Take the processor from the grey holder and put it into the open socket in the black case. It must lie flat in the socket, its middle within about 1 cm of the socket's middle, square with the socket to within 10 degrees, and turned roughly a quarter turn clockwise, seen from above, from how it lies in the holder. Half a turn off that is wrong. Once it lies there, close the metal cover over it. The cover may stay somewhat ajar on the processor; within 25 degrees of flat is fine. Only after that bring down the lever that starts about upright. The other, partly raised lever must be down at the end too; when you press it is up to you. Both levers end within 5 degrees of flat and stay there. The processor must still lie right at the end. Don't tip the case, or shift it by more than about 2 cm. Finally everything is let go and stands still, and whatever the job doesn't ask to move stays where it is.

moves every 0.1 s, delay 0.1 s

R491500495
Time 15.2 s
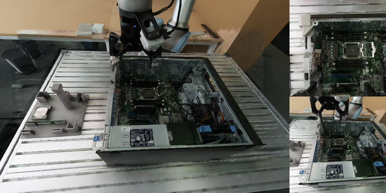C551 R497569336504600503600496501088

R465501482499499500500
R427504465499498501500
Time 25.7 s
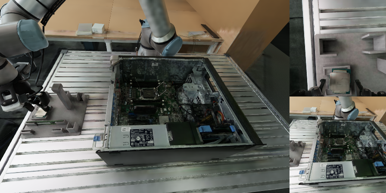C551 R401620322506600500600494499057

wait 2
R500503500
R500504500
R500505500
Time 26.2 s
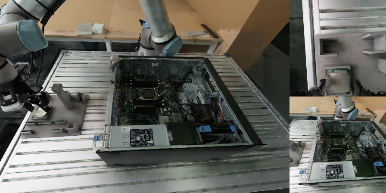C551 R401620322506600500600494499057

R501504500
R501504500
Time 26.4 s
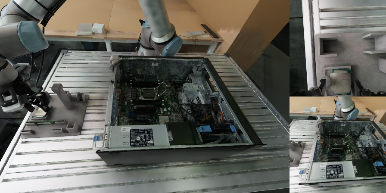C551 R401621322506600500600494499057

R501504500
R501504500
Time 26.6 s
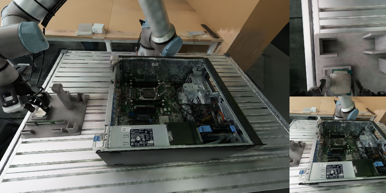C551 R401622322506600500600494499057

R501504500500499500500
R501503500
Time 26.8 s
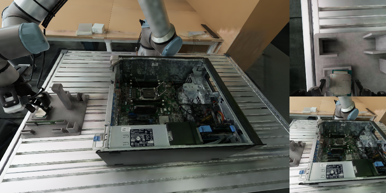C551 R401622322506600500600494499057

R501503500
R501503500
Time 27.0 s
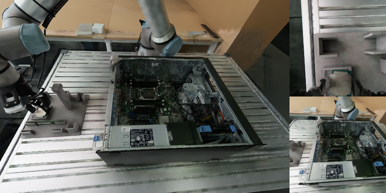C551 R401622322506600500600494500057

R501504500
R501504500
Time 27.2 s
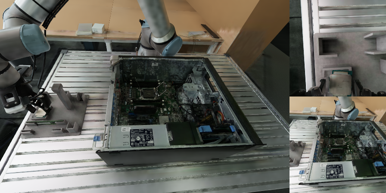C551 R401623322506600500600494500057

R501504500
R501503500
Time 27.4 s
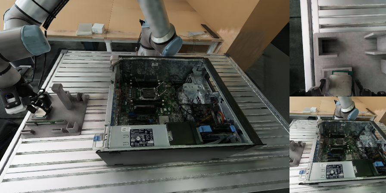C551 R401623322506600500600494500057

R501502500
R500501500
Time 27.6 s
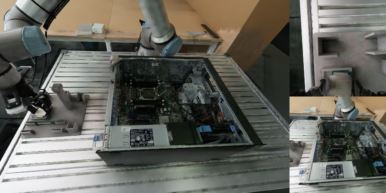C551 R401624322506600500600494500057

hold
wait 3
R500500500500499500460
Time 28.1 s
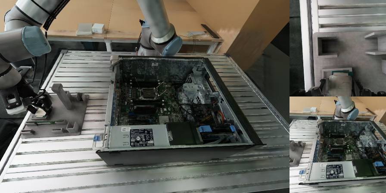C551 R401624322506600500600494500057

R500500500500500500460
R500500500500500500460
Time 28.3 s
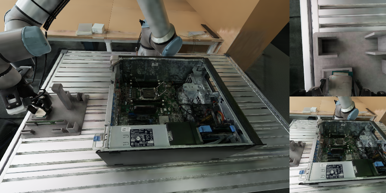C551 R401624322506600500600494500050

R500501500500500500460
R500501500500500500460
